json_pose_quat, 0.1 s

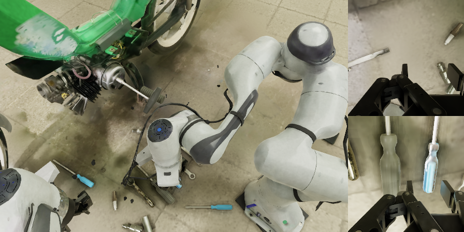R 247 -69 41, -16 -1 -99, 14 -99 -1, 44. L 298 244 196, 0 0 -100, 14 -99 0, 59. Camera 50 86 904, 42 -33 -85, -61 -79 0
{"right": {"position": [0.247, -0.069, 0.041], "rotation": [0.001, 0.994, 0.068, -0.079], "gripper": 0.044}, "left": {"position": [0.298, 0.244, 0.196], "rotation": [0.000, -0.998, -0.070, 0.000], "gripper": 0.059}}

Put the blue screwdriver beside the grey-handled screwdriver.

{"right": {"position": [0.245, -0.078, 0.106], "rotation": [0.008, 0.994, 0.068, -0.088], "gripper": 0.049}}
